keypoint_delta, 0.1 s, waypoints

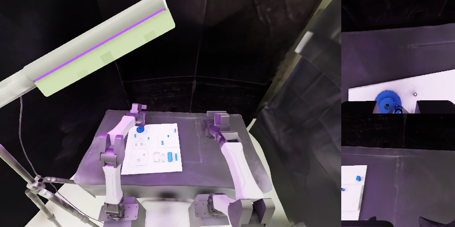R 231 657 445, -2 66 75, 100 1 2, 74. L -207 809 615, 6 80 60, 99 0 -11, 12. Camera 882, 1 74 68, 100 -1 0

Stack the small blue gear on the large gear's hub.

R500500500500501500500501500 L485487500489492510501492507
